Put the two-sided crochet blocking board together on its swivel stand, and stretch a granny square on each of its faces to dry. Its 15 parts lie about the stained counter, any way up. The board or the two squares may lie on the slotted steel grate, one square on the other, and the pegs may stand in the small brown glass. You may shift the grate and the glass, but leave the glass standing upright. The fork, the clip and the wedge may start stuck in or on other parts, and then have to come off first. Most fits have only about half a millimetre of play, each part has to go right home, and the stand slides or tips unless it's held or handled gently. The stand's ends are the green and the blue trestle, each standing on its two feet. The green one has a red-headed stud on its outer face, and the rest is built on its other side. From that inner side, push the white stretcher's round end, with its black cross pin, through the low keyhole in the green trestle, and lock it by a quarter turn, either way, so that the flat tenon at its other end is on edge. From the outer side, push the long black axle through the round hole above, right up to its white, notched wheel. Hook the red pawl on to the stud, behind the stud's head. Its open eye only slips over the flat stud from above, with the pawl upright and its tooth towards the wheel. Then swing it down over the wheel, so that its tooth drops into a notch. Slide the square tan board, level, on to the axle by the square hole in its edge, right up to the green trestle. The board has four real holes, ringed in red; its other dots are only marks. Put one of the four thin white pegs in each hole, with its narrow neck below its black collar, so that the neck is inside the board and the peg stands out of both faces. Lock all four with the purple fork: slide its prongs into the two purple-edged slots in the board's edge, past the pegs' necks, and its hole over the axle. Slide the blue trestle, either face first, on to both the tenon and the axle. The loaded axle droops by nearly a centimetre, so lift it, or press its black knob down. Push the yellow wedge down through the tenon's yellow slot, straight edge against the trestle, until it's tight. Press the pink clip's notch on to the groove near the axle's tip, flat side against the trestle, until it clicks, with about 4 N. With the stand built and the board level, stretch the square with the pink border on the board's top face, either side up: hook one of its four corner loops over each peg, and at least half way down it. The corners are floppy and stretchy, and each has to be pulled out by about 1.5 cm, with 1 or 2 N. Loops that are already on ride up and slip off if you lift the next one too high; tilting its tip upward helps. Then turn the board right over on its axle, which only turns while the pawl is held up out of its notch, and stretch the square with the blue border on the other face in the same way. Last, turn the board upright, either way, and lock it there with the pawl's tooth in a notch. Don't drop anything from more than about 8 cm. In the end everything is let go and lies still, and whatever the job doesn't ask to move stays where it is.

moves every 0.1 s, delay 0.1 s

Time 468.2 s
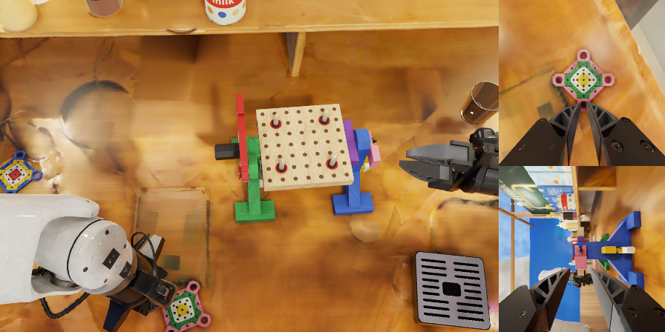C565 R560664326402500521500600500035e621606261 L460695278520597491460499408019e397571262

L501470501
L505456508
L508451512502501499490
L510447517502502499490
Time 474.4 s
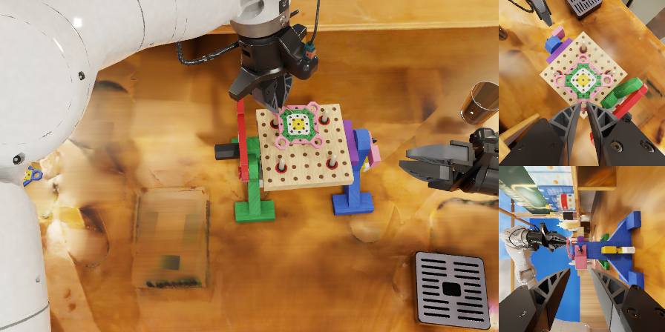C565 R560664326402500521500600500035e621606261 L508651344517597485436500423019e453562292

L500505499e505497499
L499505500
L500504500
L500506499
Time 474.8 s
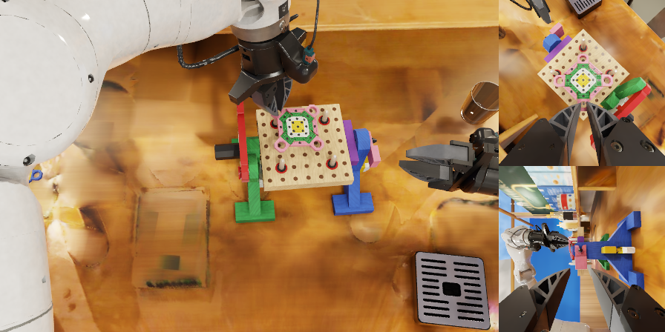C565 R560664326402500521500600500035e621606261 L508653344517597485436500423019e454562292

L500506499
L500506499
L500506499
L500506500
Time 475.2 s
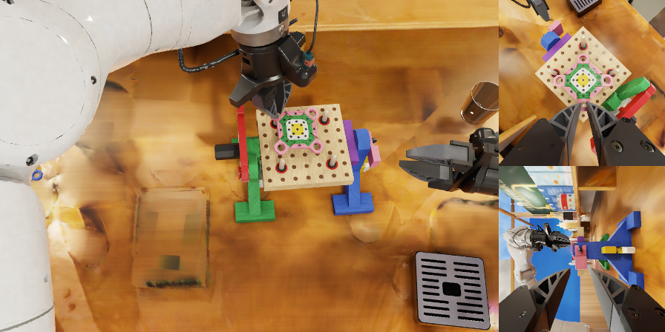C565 R560664326402500521500600500035e621606261 L508655344517597485436500423019e454563292

L500504499
L500504500
L500505500
L500506500
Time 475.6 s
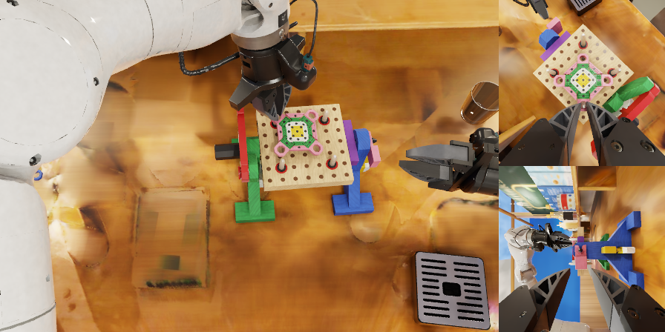C565 R560664326402500521500600500035e621606261 L508657344517597485436500423019e455564293

L500505500
L500505500
L500505501
L500506500
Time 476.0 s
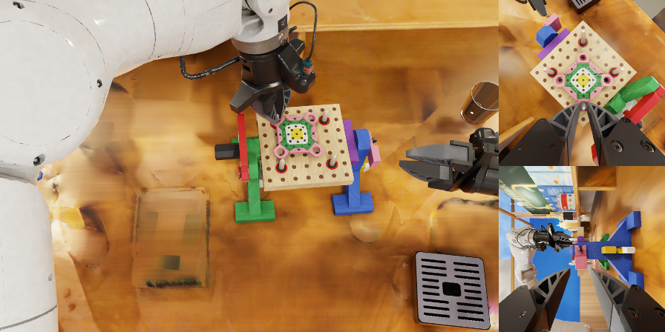C565 R560664326402500521500600500035e621606261 L508658344517597485436499423019e455565293

L500505500
L500502500
hold
hold
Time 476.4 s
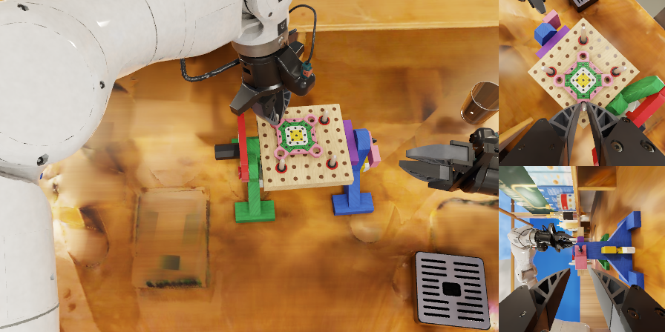C565 R560664326402500521500600500035e621606261 L508660344517597485436500423019e455565293

hold
L500501500500501500514
L500501500500501500513
L500500500500500500511
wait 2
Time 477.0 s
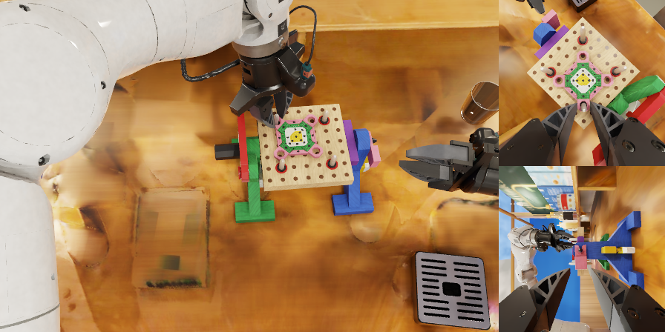C565 R560664326402500521500600500035e621606261 L508660344517597485436500424031e455565293

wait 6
L501487499501500501500
L502473498
L513474491504500504500
L521485485507500507500
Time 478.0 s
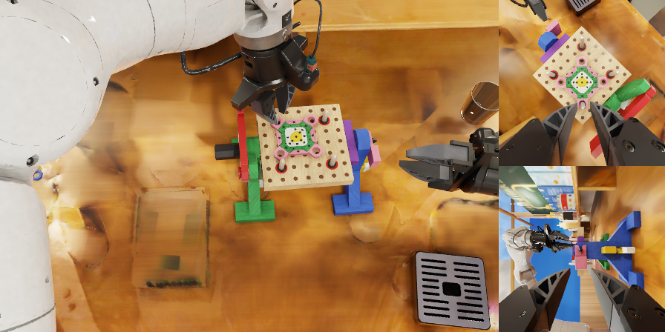C565 R560664326402500521500600500035e621606261 L508654343515598487436499423031e456562292

L521493483505502506500
L517496486504502505500
L515499488504501505500
L515500487504501505500
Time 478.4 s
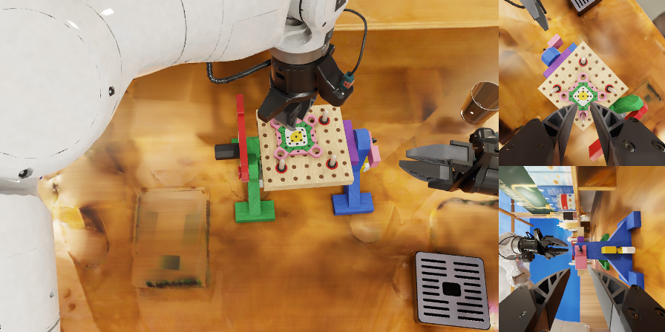C565 R560664326402500521500600500035e621606261 L515651337507600494436500423031e461555288

L512499491503501504500
L510499493502501503500
L508500494502500502500
L506500494502500502500
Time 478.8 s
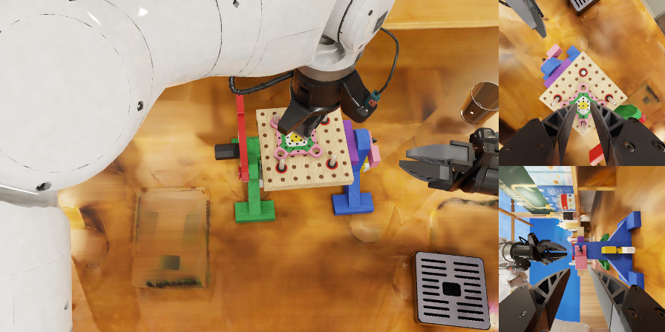C565 R560664326402500521500600500035e621606261 L520651334501600498436499423031e465553287

L505500495
L506500496501501501500
L505500497
L505500496501500501500
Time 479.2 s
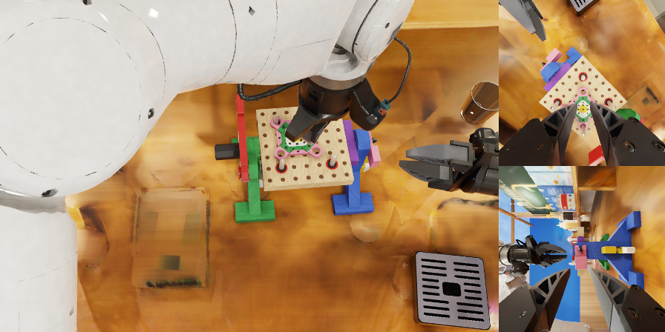C565 R560664326402500521500600500035e621606261 L522651332500600500436499423031e467552286

L504501497501500501500
L503501497
hold
hold
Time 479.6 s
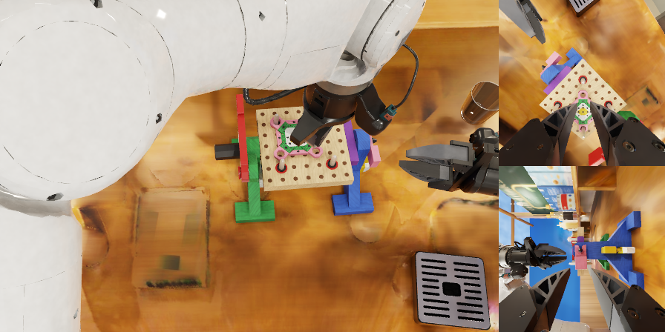C565 R560664326402500521500600500035e621606261 L523651331499600501436500423031e468551285

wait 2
L501508500
L501514500500499500500
L500516499
L499514499500499501500
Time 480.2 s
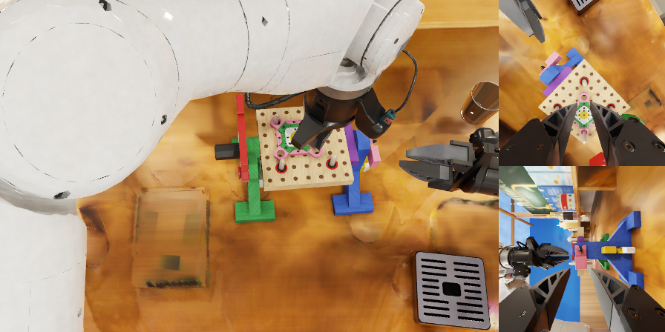C565 R560664326402500521500600500035e621606261 L523654331499600501436500423031e469553286

L499512499
L499510499
L499507499500499500500
L499506500e496506504
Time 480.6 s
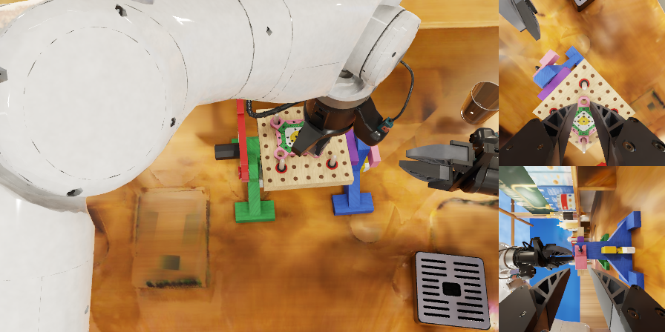C565 R560664326402500521500600500035e621606261 L523658331498600501437500422031e469554287

L499506500e496507505
L500506499
L500505500
L500505501
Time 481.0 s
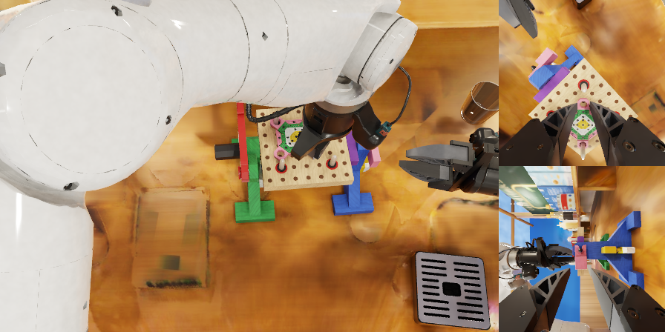C565 R560664326402500521500600500035e621606261 L523660330498600501437500422031e469556288

L499504501
L499503501
hold
hold
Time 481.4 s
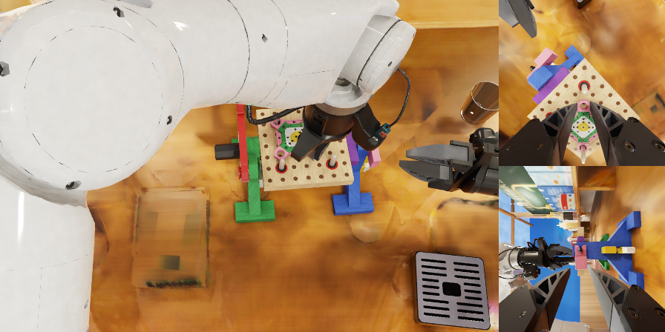C565 R560664326402500521500600500035e621606261 L523661331498600501437500422031e469557288

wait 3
L500500501500500500470
L500500500500500500470
L500500500500500500482
L499500499500500500482
